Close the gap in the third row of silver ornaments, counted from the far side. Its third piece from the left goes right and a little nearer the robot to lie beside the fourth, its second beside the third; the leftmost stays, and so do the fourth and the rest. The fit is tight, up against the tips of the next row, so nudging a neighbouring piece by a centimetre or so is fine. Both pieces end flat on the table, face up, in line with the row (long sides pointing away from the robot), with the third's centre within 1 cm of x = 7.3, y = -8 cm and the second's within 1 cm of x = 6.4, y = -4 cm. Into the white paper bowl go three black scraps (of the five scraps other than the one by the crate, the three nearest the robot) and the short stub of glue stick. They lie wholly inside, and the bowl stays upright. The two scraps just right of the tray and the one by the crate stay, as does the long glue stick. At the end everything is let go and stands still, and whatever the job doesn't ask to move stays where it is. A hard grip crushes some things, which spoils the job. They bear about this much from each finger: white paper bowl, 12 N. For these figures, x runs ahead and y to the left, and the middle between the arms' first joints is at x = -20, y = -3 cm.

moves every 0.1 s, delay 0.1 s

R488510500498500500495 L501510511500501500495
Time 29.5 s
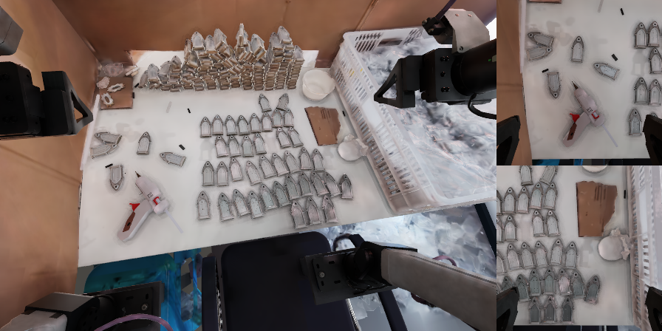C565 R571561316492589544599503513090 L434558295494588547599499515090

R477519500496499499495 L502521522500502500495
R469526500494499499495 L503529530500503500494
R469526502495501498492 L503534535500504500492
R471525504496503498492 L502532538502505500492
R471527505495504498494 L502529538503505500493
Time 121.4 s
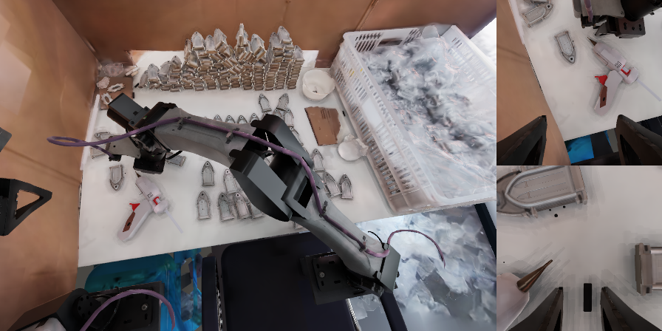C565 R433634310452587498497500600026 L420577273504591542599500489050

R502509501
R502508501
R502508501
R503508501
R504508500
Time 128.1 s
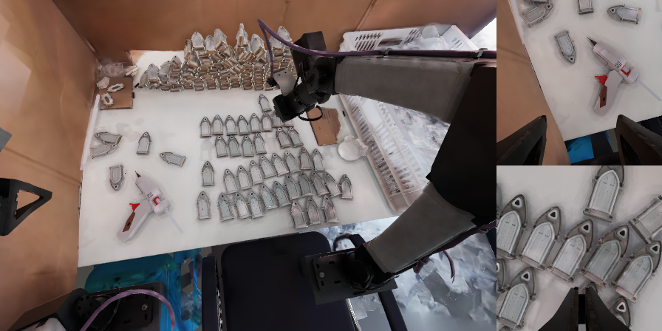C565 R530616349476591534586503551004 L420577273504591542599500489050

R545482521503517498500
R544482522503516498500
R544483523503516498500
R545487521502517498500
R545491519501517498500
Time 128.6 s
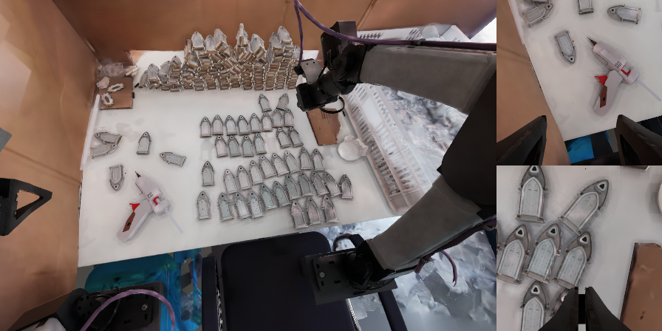C565 R547613356483590540594503534004 L420577273504591542599500489050

R545496520499517498500
R544499522499518497500
R543499524499518497500
R539499527499515497500
R536500531499512498500
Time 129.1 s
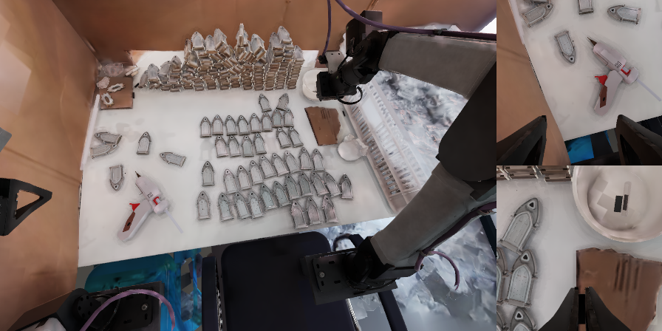C565 R564612366492590542599502514004 L420577273504591542599500489050

R528502533499508498500
R520504530499505498500
R512505524498504498500
R509504520498503498500
R509503516499503498500
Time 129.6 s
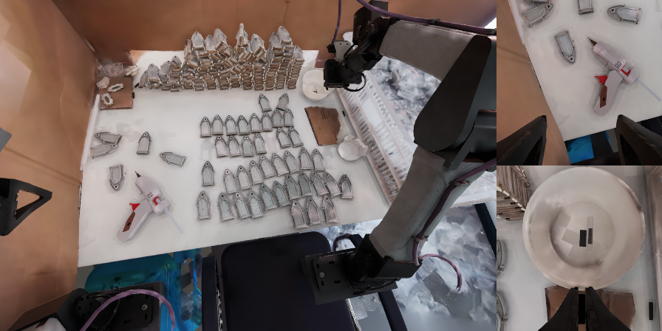C565 R570614378495590543600502509004 L420577273504591542599500489050

R510502513499502498500
R509501508499502498500
R510501508499503498500
R509501507499502498500
R509501509499502498500
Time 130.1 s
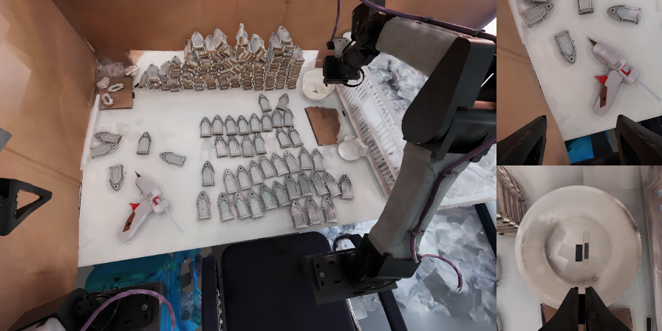C565 R571614382495590542600502508004 L420577273504591542599500489050

R509502510499502498500
R509502509499502498500
R508502506499502498500
R507501503499502498500
R507500501499502498500
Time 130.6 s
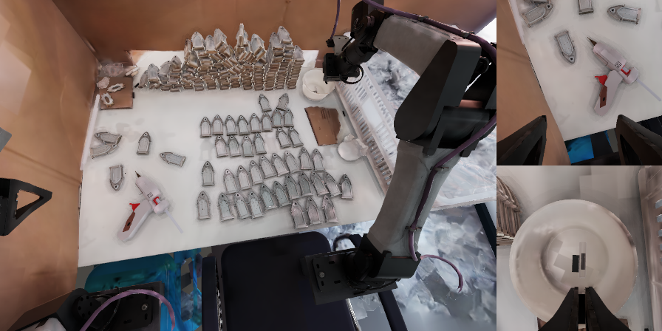C565 R571615385495591542600502508004 L420577273504591542599500489050

R507499502500502498500
R507499502500502498500
R507499502500502498500
R506500502
R504501501
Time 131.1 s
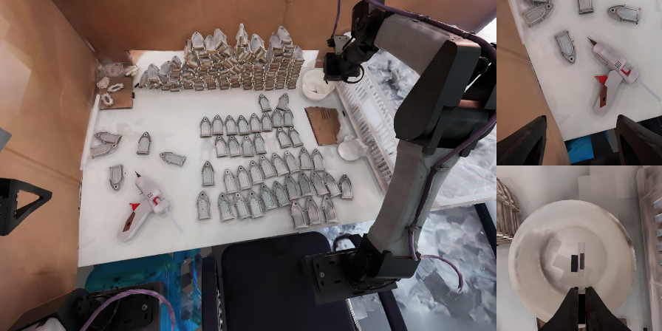C565 R572615385495591542600502508004 L420577273504591542599500489050

R502502500
hold
hold
hold
hold
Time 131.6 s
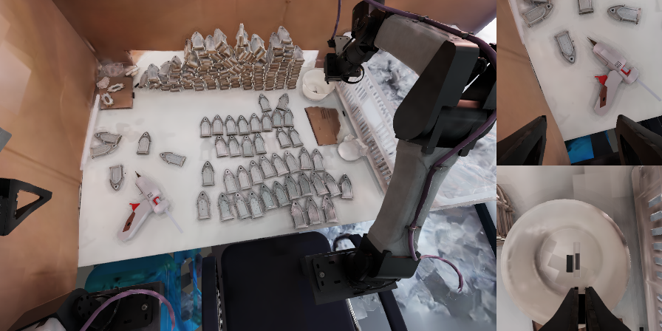C565 R573615385497591542600500507004 L420577273504591542599500489050

R499510506
R498521511
R497529515
R497531516
R497523516
R497513516504500500500
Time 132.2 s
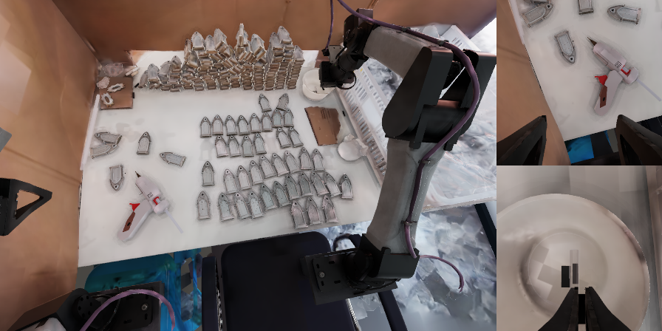C565 R573626388497592538600501507004 L420577273504591542599500489050

R497503513504500500500
R498497510504500500500
R498496508504500500518
R498496506503500500518
R498497505503500500511
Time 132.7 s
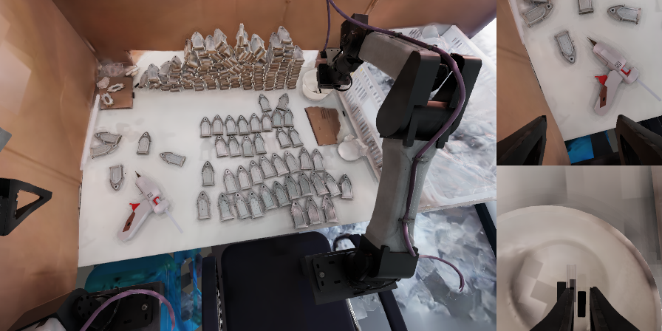C565 R573628390497592540600500507016 L420577273504591542599500489050

R497498504
R498491501
R498484498
R499465490
R500446484
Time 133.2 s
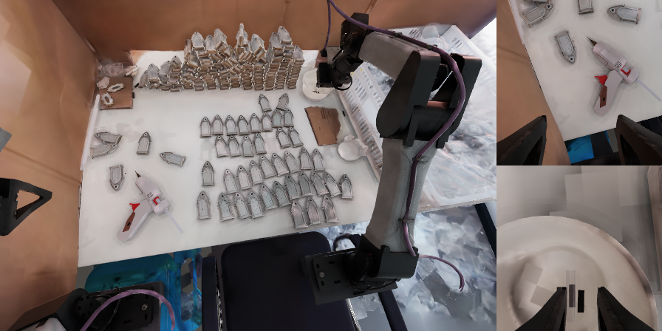C565 R573628391497591541600500506021 L420577273504591542599500489050

R499438475
R498436470
R495453460
R494472453
R493486454
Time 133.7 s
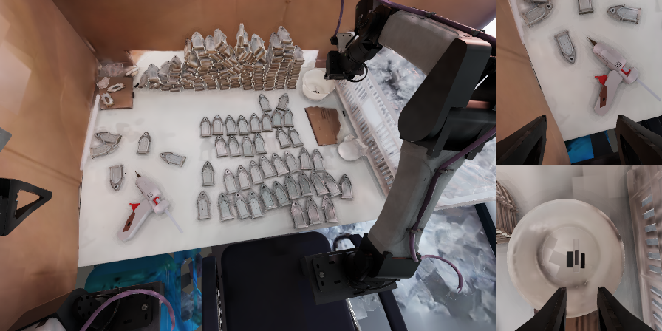C565 R573612379497591541600500506021 L420577273504591542599500489050

R491482464502500500515
R489475475505500500515
R488470482506500500508
R492474490506500500500
R490469498506500500534
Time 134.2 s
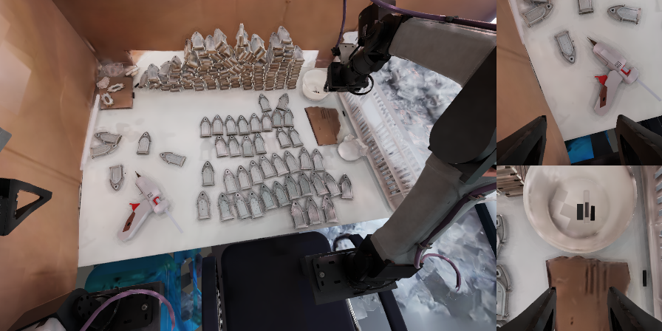C565 R570609368497592540600500506036 L420577273504591541599500489050

R487463503506500500534
R488466503505500500518
R491470501504500500500
R497480496
R500486493
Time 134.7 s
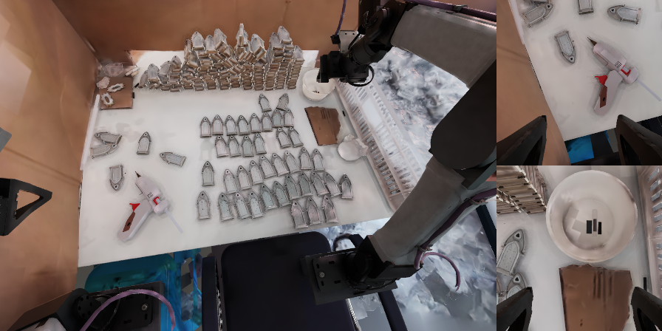C565 R567603371497590544600500507069 L420577273504591541599500489050

R500485494
R499484496
R499484497
R499487498
R499493500
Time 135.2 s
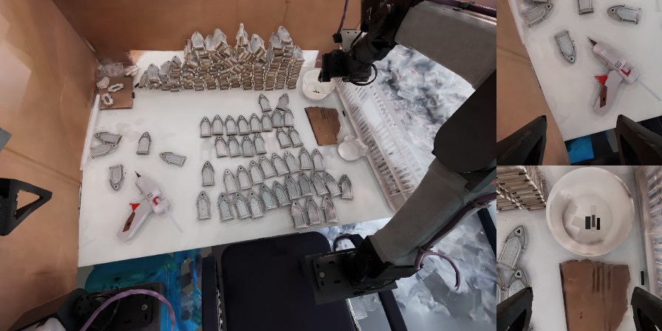C565 R567600369498590544600500506069 L420577273504591541599500489050

hold
R499503500
R499503500
R499503500
R500503500
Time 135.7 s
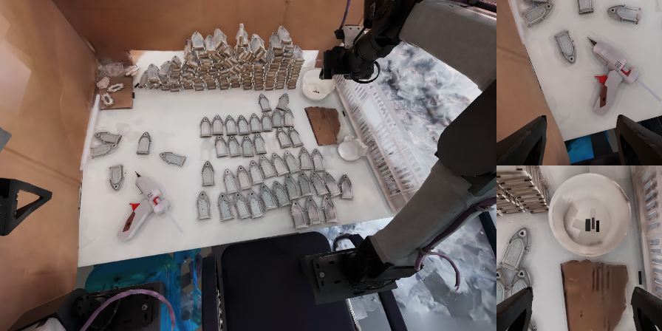C565 R567598369498589545600500506069 L420577273504591541599500489050

R500503500
R500503500
R500503500
R500503500
R500503500
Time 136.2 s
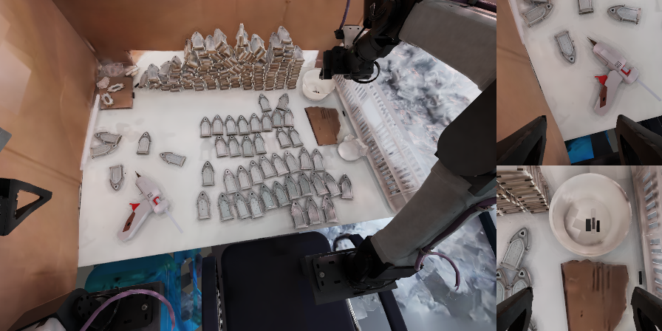C565 R567598369498589545600500506069 L420577273504591541599500489050

R500503500
R500503500
R500503500
R500503500
R500503500
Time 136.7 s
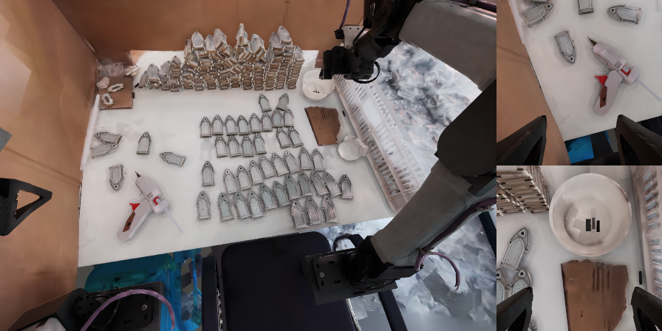C565 R567598369498589545600500506069 L420577273504591541599500489050

R500502500
R500502500
R500502500
R500502500
R500502500
done
